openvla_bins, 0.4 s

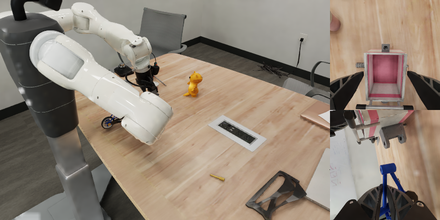R -195 3 1151, -48 -27 83, 1 95 31, 7. L -81 -71 1205, 16 73 66, 57 48 -67, 79. Camera 752, 0 -81 -58

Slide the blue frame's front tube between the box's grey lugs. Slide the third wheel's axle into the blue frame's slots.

128 128 128 128 128 128 0 129 134 133 128 128 128 255
